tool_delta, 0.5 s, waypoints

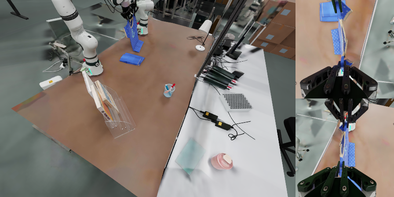R -166 533 1421, 9 92 39, 99 -5 -13, 12. L -121 532 1601, 4 100 2, -95 3 31, 12. Camera 869, 7 81 58, 100 -9 0

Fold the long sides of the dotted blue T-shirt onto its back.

R560386407496501523489 L477602394496503503489
